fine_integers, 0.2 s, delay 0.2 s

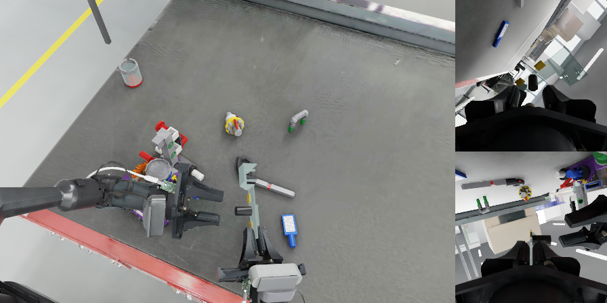R 307 -186 139, 88 45 -13, -42 88 24, 3. L 331 -96 142, 22 -97 -7, 63 9 77, 32. Camera 131 -195 760, 46 17 -87, 35 -94 0
30695,-18644,13937,-1995,17146,5331,297,33139,-9579,14154,14846,7220,-3570,3182

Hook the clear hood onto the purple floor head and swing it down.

30699,-18649,13941,-1995,17146,5331,0,33863,-12106,14510,14885,7102,-3427,3310
